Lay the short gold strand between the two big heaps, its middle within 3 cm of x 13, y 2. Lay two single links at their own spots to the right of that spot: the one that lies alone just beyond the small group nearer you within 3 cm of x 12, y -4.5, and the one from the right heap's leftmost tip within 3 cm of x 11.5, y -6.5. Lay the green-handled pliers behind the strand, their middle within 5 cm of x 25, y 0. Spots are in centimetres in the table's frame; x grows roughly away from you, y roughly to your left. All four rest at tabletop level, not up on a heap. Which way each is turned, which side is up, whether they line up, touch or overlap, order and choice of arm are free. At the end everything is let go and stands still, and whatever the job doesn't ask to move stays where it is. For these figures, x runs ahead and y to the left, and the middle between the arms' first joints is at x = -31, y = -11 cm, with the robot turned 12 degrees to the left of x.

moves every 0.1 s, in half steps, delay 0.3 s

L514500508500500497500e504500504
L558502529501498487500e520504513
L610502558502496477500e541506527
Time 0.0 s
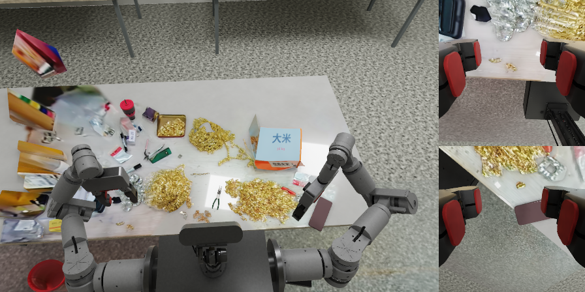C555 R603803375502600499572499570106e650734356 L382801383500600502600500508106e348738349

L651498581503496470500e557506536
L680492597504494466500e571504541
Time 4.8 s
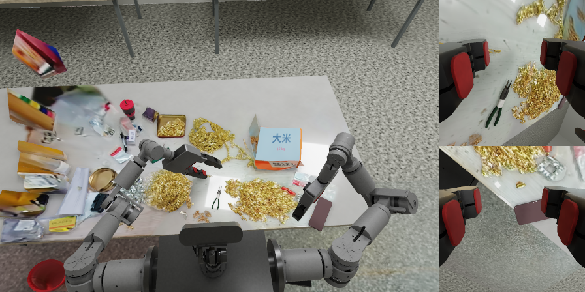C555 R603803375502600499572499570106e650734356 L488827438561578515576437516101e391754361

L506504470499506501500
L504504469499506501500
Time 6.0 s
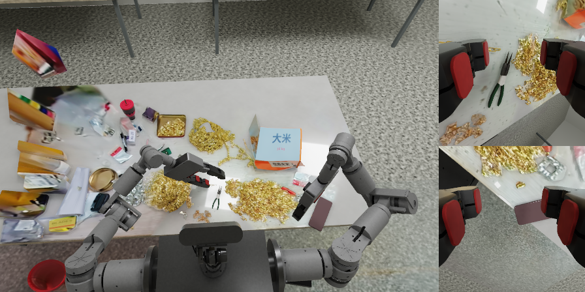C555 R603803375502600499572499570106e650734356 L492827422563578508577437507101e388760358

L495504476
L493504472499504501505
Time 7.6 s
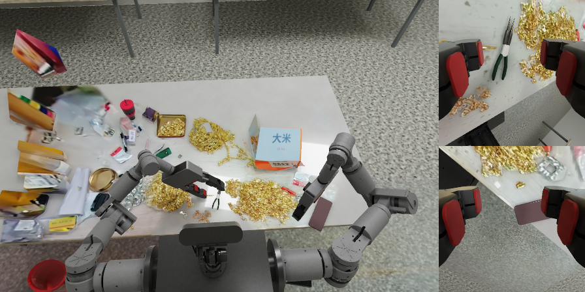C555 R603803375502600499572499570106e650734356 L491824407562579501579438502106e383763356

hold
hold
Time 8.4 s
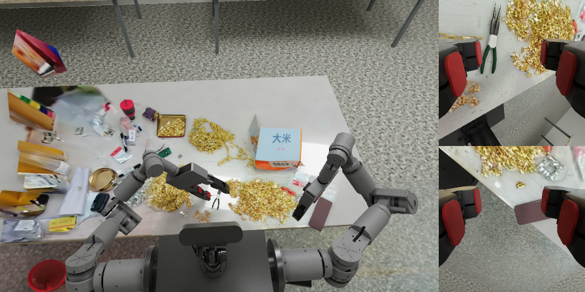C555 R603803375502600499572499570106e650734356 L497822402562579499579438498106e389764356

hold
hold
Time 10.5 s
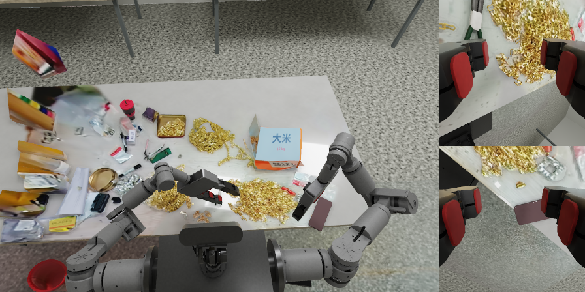C555 R603803375502600499572499570106e650734356 L510827400562578507577437509102e394770353

L497504524500482500500
L497504527500478500500
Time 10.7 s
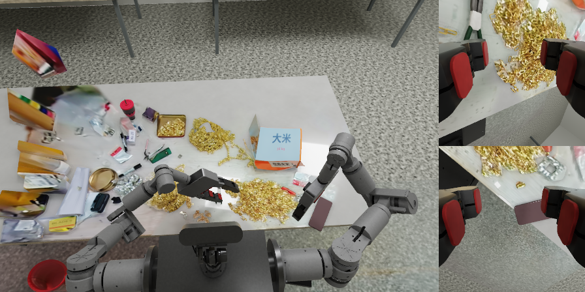C555 R603803375502600499572499570106e650734356 L510827403562578512577437514102e394771352

L498504517500488503500
L498502517500488503500
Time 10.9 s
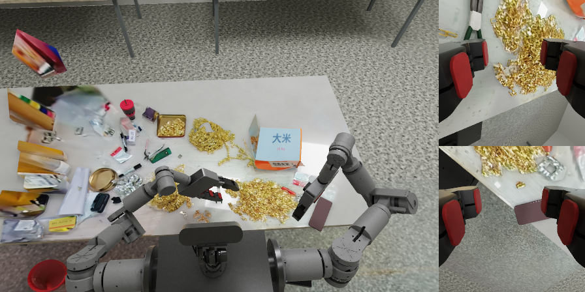C555 R603803375502600499572499570106e650734356 L510827404561578514576437517102e394772352

L497502524500480500500e521516486
L496504528500478500500e523520483
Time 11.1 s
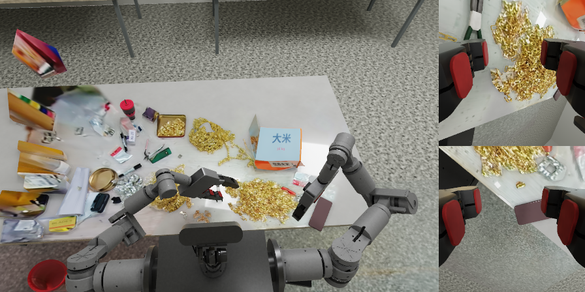C555 R603803375502600499572499570106e650734356 L510827408560578520574437524102e395773351

L496504516500488500500
L494502516
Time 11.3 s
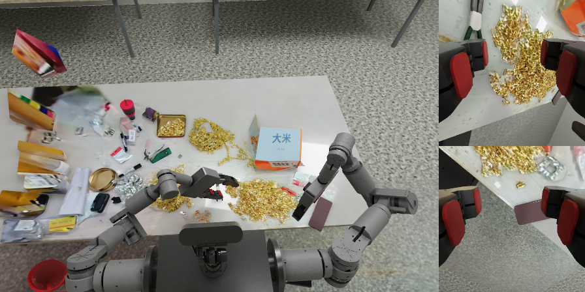C555 R603803375502600499572499570106e650734356 L510827410558578523573437528103e397774350

L490502523500498503500
L490502526
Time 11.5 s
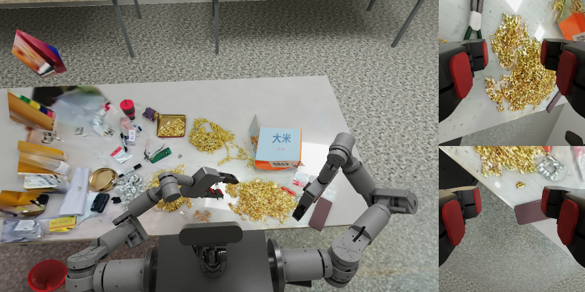C555 R603803375502600499572499570106e650734356 L510827412557578527570437533103e399775349

L491502527500498500500
L488502527
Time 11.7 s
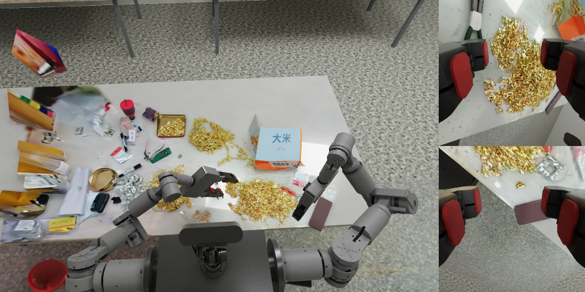C555 R603803375502600499572499570106e650734356 L509827414557578527570437534102e399775349

L488502527
L490502526501498501500
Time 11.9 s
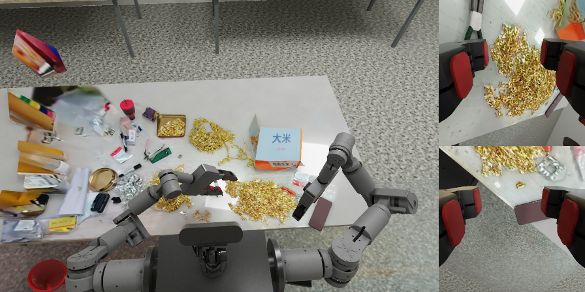C555 R603803375502600499572499570106e650734356 L508827417556578528570437535102e399774350

L500500500500500500500
L500500500500500500500
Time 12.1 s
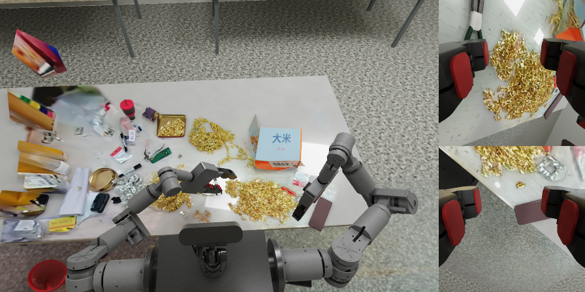C555 R603803375502600499572499570106e650734356 L507827420556578528570437535102e399773350

L494506503
L496504502
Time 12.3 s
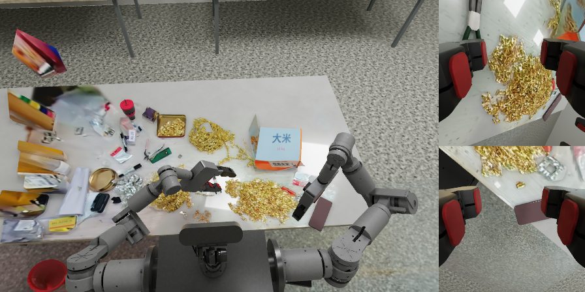C555 R603803375502600499572499570106e650734356 L507826422556578529569437535105e399773351

hold
hold
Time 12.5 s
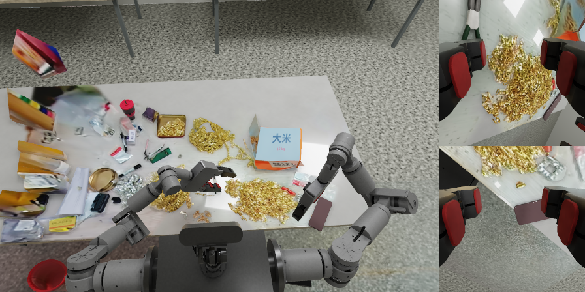C555 R603803375502600499572499570106e650734356 L507826421556578529569437535105e399773351

L504494504
L512486508
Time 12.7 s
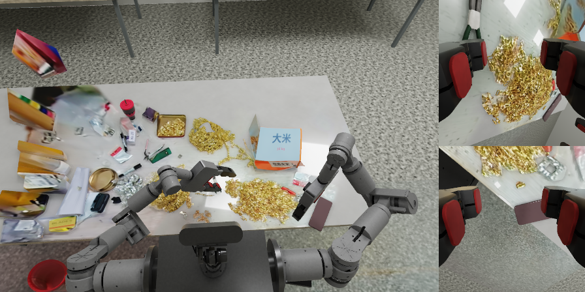C555 R603803375502600499572499570106e650734356 L507826422556578529569437535104e399773351

L506480508500498500500
L498474509500496500500
L497482506
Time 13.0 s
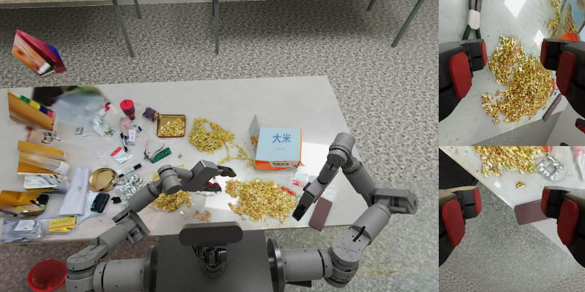C555 R603803375502600499572499570106e650734356 L507826422556578529569437535105e400772351

L497492506500496500500e490490507
L493498507500494500500e488492508
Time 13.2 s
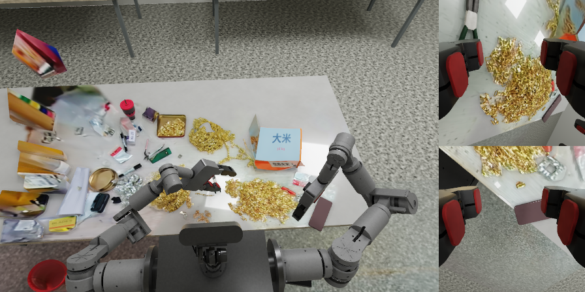C555 R603803375502600499572499570106e650734356 L507825423555579529570438536106e400771352

L492498509
L496496507500496500500
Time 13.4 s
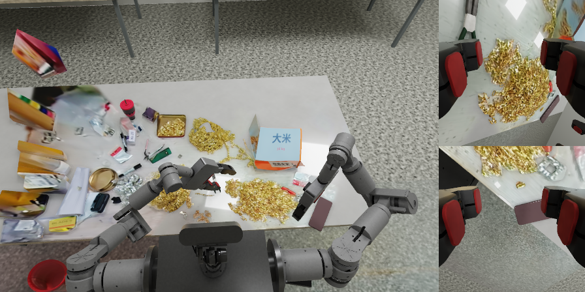C555 R603803375502600499572499570106e650734356 L507823423554578530569438537106e400770353

L495498506500494500500
L495498506
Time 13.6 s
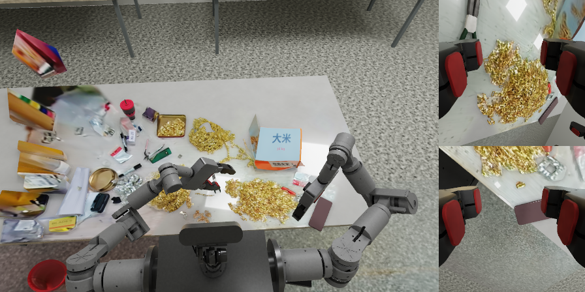C555 R603803375502600499572499570106e650734356 L506823424554579531568438539106e399769354

L497498506500496500500
L497498503
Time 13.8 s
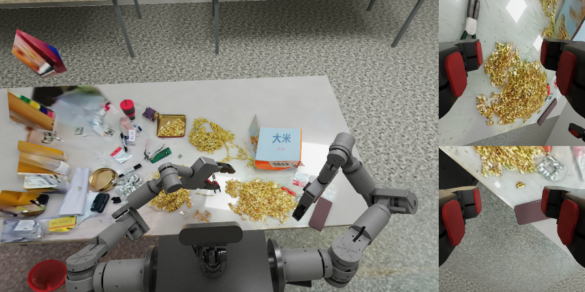C555 R603803375502600499572499570106e650734356 L506822425553578532568438540106e399769354

L496498504
L497500503500498500500
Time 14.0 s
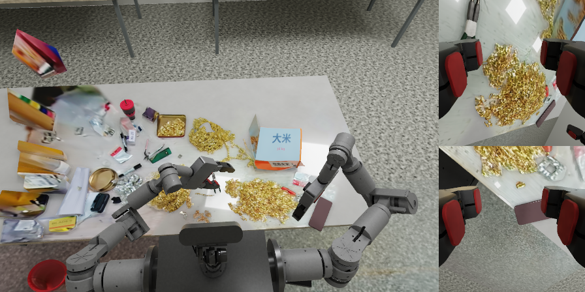C555 R603803375502600499572499570106e650734356 L505822426553578533567438540106e399769354

L497498503
L496498504500496500500
